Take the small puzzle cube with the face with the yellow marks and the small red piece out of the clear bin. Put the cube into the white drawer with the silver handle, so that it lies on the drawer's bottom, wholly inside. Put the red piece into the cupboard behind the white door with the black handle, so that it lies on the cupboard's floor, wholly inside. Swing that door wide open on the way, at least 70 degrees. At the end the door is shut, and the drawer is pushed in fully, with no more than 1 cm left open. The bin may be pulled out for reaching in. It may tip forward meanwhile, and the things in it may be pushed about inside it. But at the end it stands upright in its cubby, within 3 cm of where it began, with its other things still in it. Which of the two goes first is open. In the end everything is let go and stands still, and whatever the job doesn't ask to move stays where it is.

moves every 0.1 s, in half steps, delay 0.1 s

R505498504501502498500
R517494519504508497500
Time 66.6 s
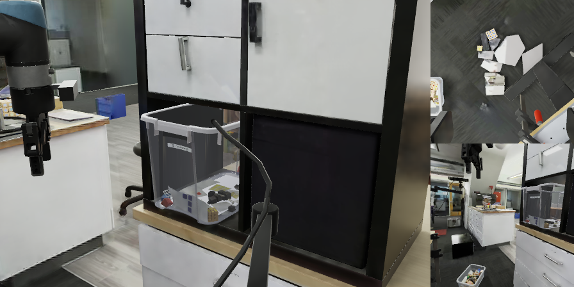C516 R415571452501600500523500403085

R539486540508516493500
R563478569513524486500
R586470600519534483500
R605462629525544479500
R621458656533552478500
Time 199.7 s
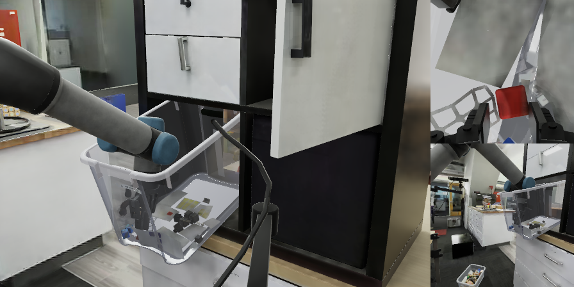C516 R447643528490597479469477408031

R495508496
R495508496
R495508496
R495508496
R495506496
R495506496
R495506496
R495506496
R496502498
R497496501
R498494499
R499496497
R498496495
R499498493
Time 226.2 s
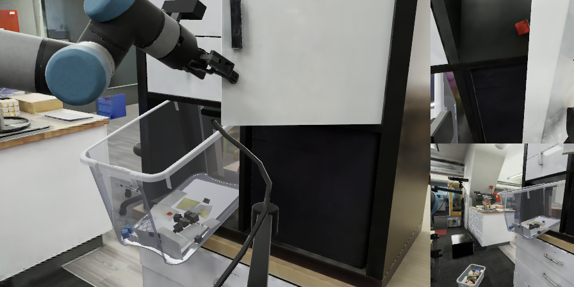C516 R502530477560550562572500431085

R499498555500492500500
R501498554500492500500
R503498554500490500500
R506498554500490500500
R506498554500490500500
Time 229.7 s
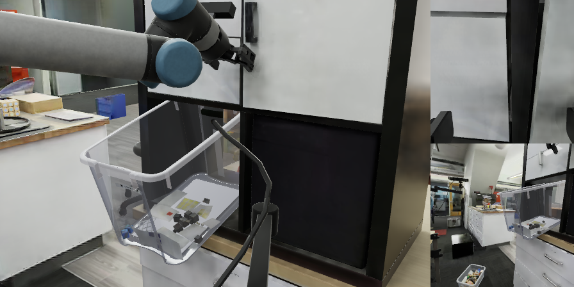C516 R511529519542550575587500451085

R503502517
R504502515
R503502512
R503502512
R503502512
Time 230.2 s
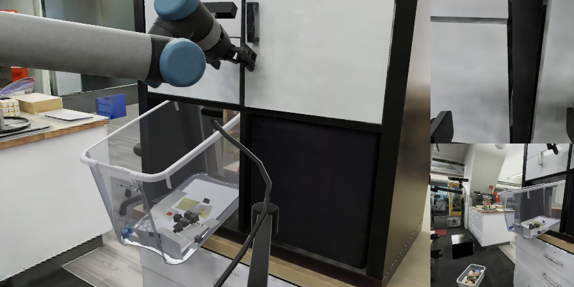C516 R511530521542550576587500452085

R503502512
R505502513
R505502513
R505502513
R503502512
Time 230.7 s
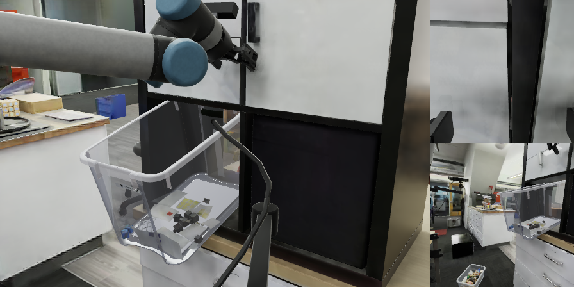C516 R512530522542550576587500452085

R503502512
R503502512
R502502510
R502502510
R501502507
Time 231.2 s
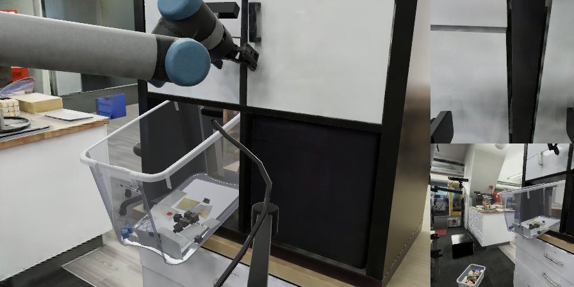C516 R513529523542550576587500452085

R499502506
R499502506
R500502504
R498502504
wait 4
R496500500
R487504499502502505500
R475508497505508513500
R457514493508514521500
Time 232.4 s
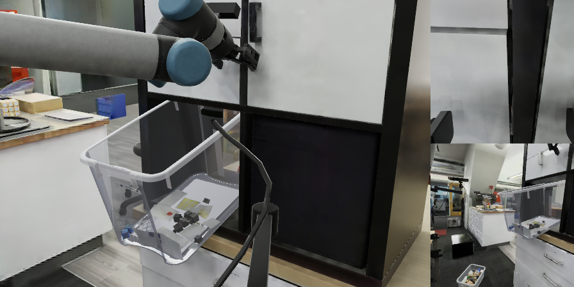C516 R513530523542551576587501451085

R438520486510520531500
R419528480513526539500
R402534474514532546500
R387542467516538551500
R375550461518544557500
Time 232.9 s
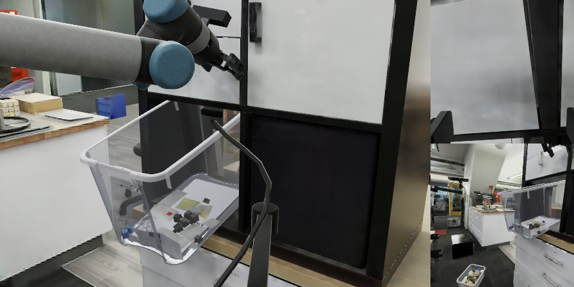C516 R504534522541554574580518443085

R365558454519550562500
R355564447520554565500
R348572442521558567500
R343578435521560567500
R340586432521564567500
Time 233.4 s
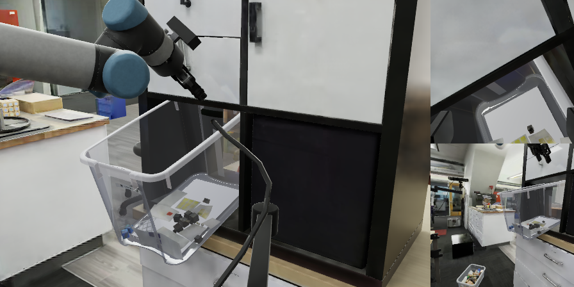C516 R484543515541560569552546428085

R338590426520564567500
R341596424520566565500
R346598419519564562500
R352598420519564558500
R361596419517560554500
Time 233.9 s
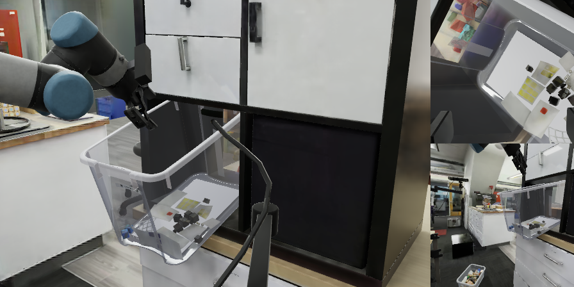C516 R460556505540568562507565424085

R371592422515558549500
R384588428513552544500
R398580435512548536500
R413570441510540531500
R430558452509532524500
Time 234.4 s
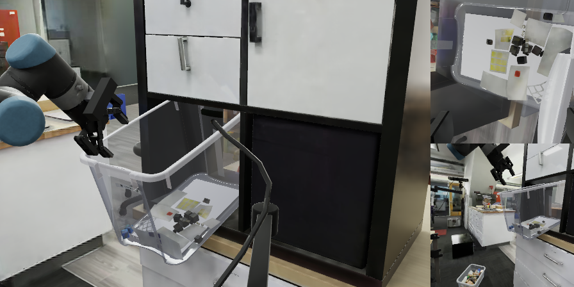C516 R442570494539573556469567433085

R448542465508524517500
R467526476504516511500
R480516486502508505500
R489508490
R494504495
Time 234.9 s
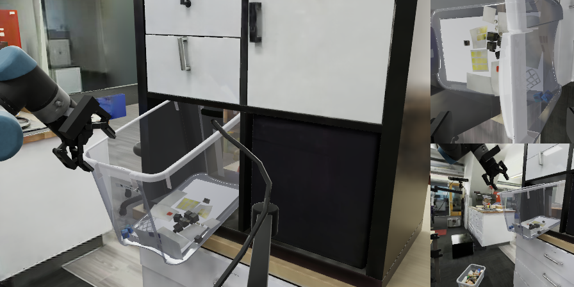C516 R435575489539575553456566439085

R495502496
R497502496
R497502496
hold
hold
hold
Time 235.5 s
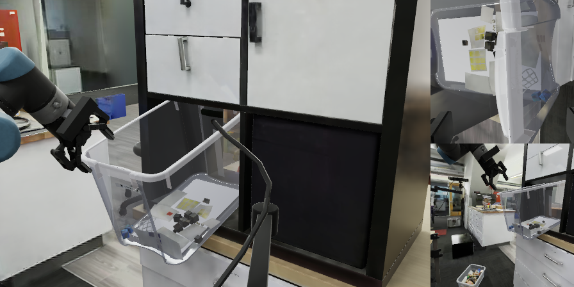C516 R434576489539575553455566439085

hold
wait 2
R508508506502500501465
R513518510503500499465
R517526515503500499465
R518532517
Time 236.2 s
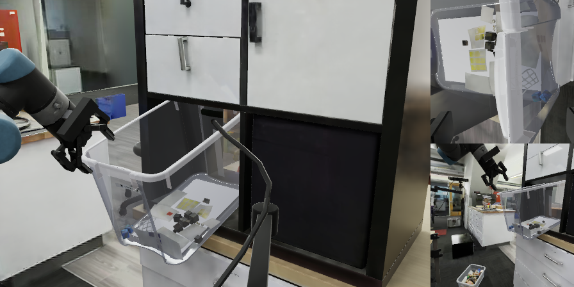C516 R435577489539575553456566440078

R518534517500498500479
R517532517500498500494
R515528516
R513526515
R510524516
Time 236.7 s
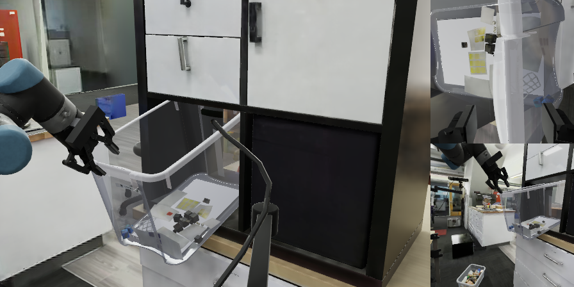C516 R437581491539574554456567440050

R508522515
R507520514
R507520514
R506518511
R504516511
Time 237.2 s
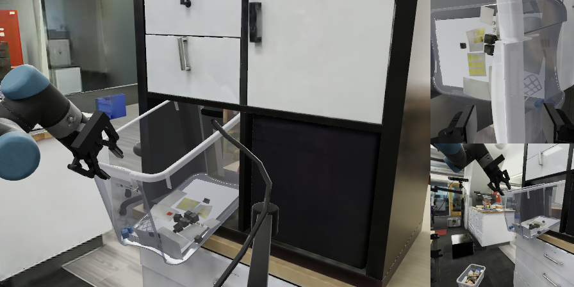C516 R439584493539574554456567440050

R504514511
R504512511
R502512510
R502510510
R503508508
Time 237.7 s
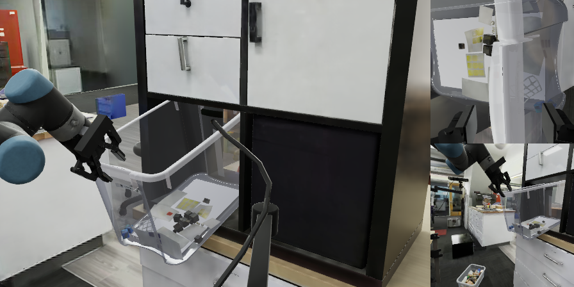C516 R440586494539575554456567440050

R503508508
R503506508
R503506508
R503506508
R503506508
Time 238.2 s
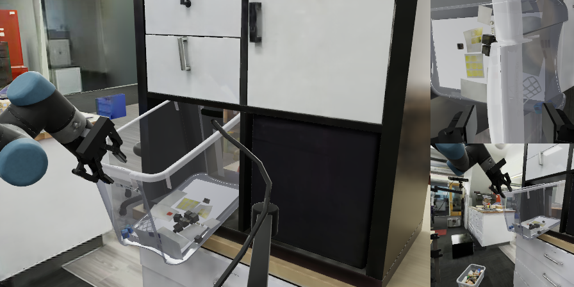C516 R440587495539575554456567439050

R503504508
R503504508
R503504508
R502504510
R502504510
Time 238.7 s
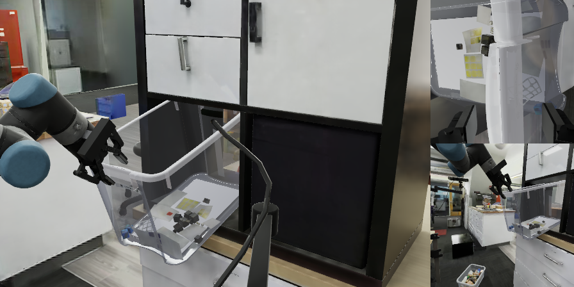C516 R441588496539575554456566439050

R503502508503500499460
R501502507503500499460
R502500505502500501460
R500500504
R498502504500500500464
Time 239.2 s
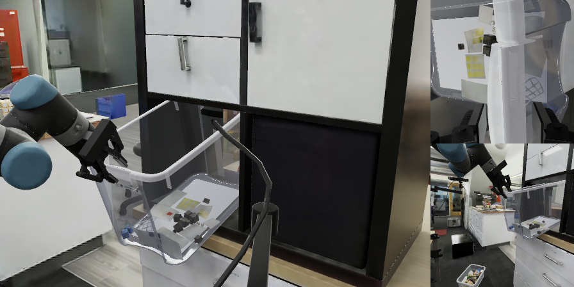C516 R441589496539574554457567440028

R499500502500500500479
R501498503500500500481
R501498503500500500482
R502498501500500500482
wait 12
R503484517495500502490
R504468533490502507490
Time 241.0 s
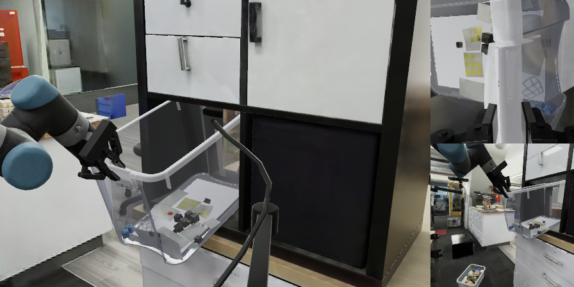C516 R441589497539575554456567440018

R515452549483504512490
R522440561480504515490
R536432570476502518490
R546428577474502519490
R545440570480500515490
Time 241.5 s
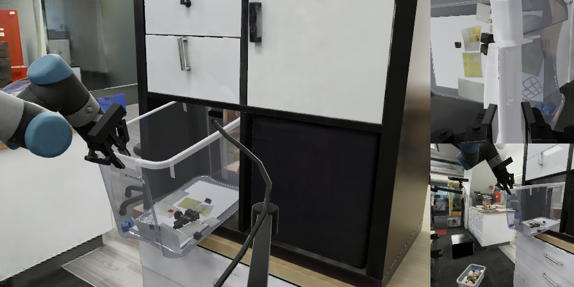C516 R444583504535581547451558435018

R540454561484500510490
R535466552488500507490
R532476546491500505490
R529480542494500504490
R530482540494500504490
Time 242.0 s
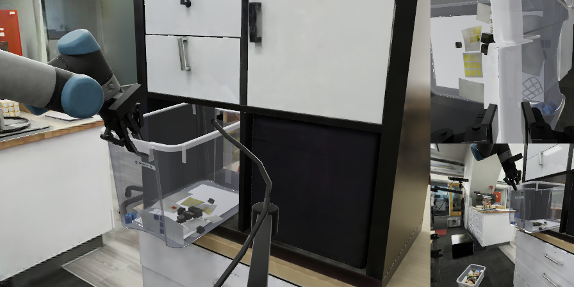C516 R450577512529587540448549431018

R522486533
R522488533
R524490533
R525492536
R529494538
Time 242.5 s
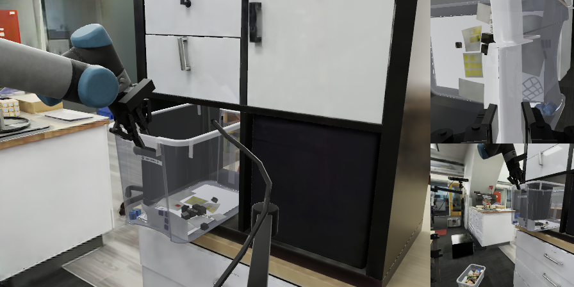C516 R454575518528588538447547430018

R530494540
R530496540
R530496540
R524496533
R523496535
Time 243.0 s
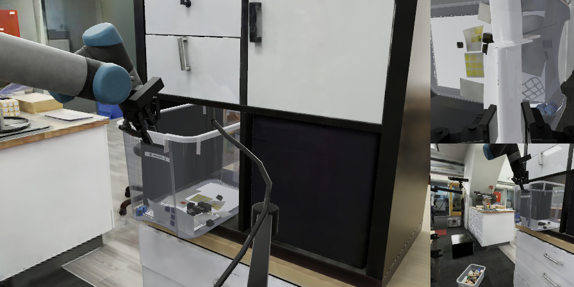C516 R458575523528588538447547430017

R525496536
R527494537
R528494540
R530494540
R530494540
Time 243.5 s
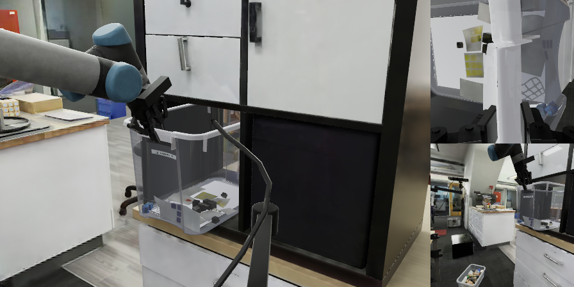C516 R462575528528588537447547430017

R528494540
R523494535
R522494533
R521494530
R520492529
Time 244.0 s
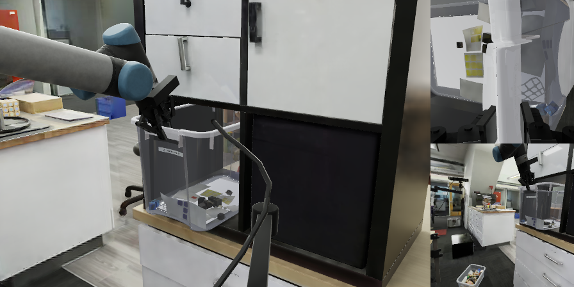C516 R466575534528588537447547430016

R519492526
R517492526
R516492523
R515492520
R513492519
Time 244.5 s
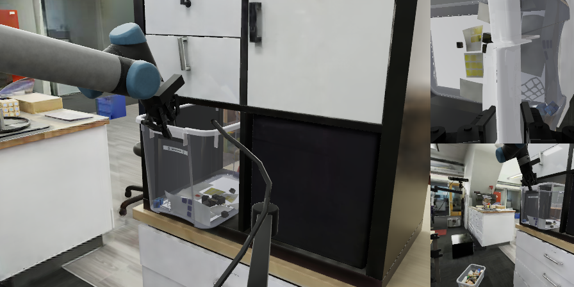C516 R468575537528589537447547429016

R512492517
R510492516
R508492515
R509492513
R507492512
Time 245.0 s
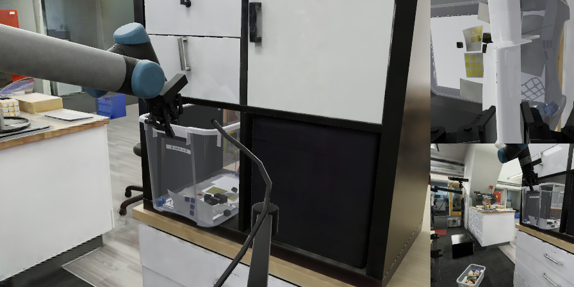C516 R470575540528589537447547429016

R507492512
R506492511
R507492510
R505492509
R505492509
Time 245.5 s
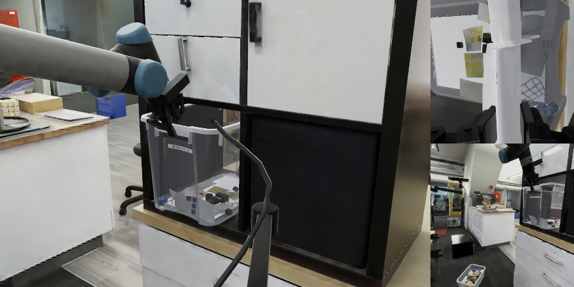C516 R471575541528589537447547429016

R505492509
R505492509
R505492509
R505492509
R505492509
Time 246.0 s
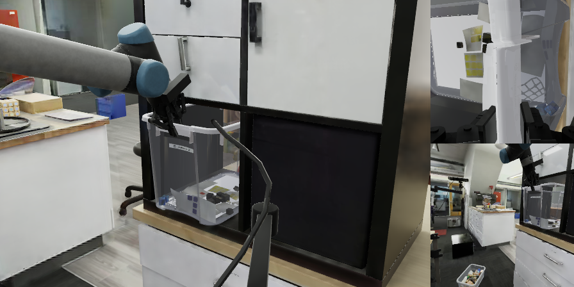C516 R472575542528589537447547429016

R505492509
R506494507
R504494506
R502492505
R501492503
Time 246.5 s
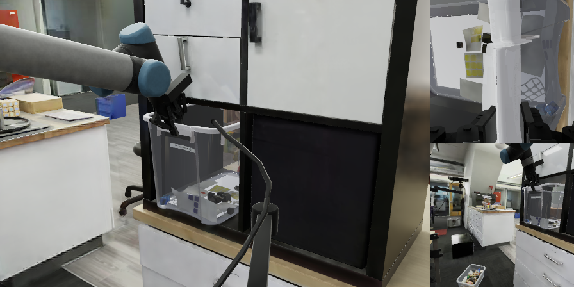C516 R473575543528589537447547429016

R501492503
R499494502
R499494502
R500496500
hold
R500496500500500500534
R500496500500500500534
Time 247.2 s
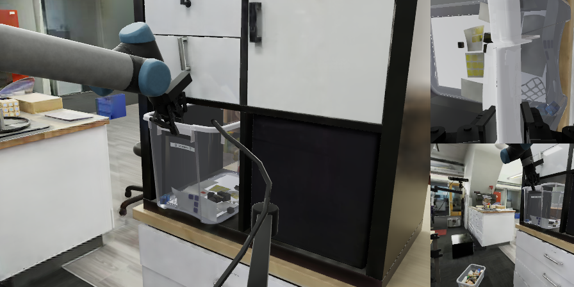C516 R473575543528588537447547429016

R500498500500500500534
R500498500500500500534
R500500500500500500525
R498502499500500500510
R498504499
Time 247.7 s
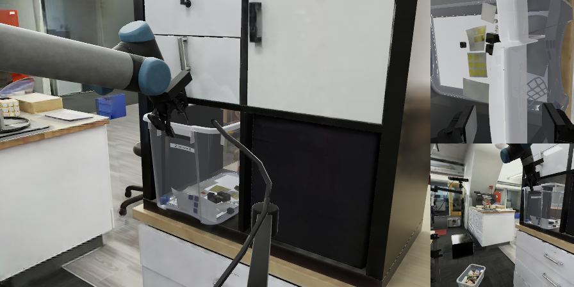C516 R473574543528588538447547430050

R498504499
R499506497
R499506497
R499506497
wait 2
R487470481
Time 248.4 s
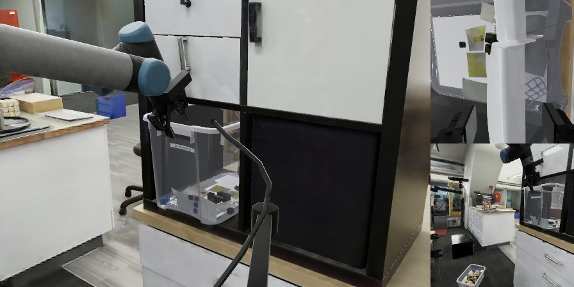C516 R473574543528588538447547430050

R475438464
R461408446
R454390434
R463410447
R474436461
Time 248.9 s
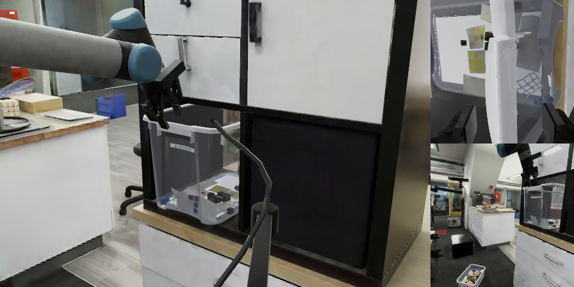C516 R469565538528588538447547430050

R487464476
R495482487
R499492493
R502498496
hold
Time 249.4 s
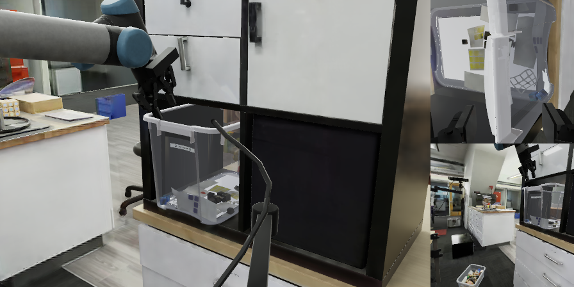C516 R466559534528588538447547430050

hold
hold
hold
hold
hold
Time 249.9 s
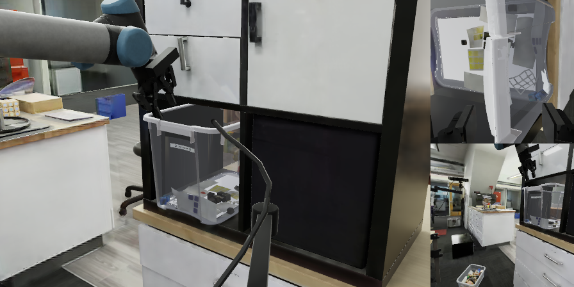C516 R466559534528588538447547430050

hold
hold
hold
hold
hold
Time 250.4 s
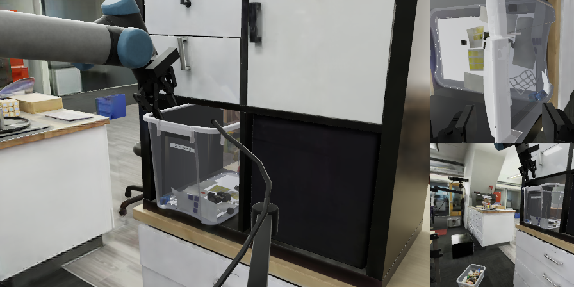C516 R466559534528588538447547430050

hold
hold
hold
hold
hold
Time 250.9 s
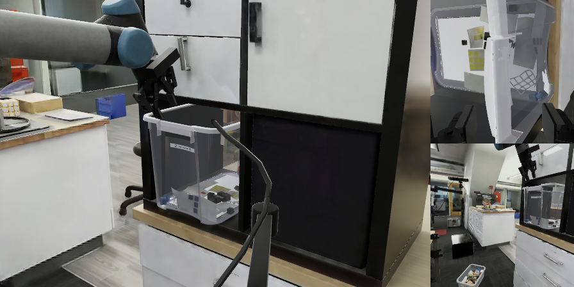C516 R466559534528588538447547430050

done
